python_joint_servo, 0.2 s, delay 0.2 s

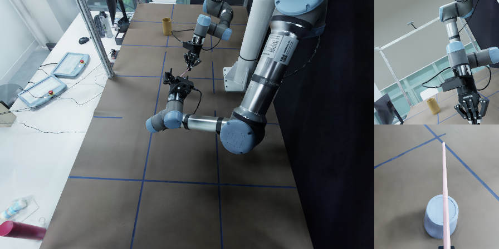R joints 20 -46 97 -73 92 25, 390 78 156, 27 36 -89, 81 -58 1, 8. L joints -58 -109 -71 -243 -127 -20, 436 341 344, -2 -100 0, -88 2 -47, 88. Camera 372 1118 1010, 2 -57 -82, -100 -3 1
right.servo_j([0.354, -0.808, 1.698, -1.282, 1.609, 0.431])
right.gripper.move(0.008)
left.servo_j([-1.015, -1.896, -1.240, -4.240, -2.208, -0.348])
left.gripper.move(0.088)

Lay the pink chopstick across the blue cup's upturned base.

right.servo_j([0.350, -0.803, 1.691, -1.275, 1.609, 0.437])
right.gripper.move(0.000)
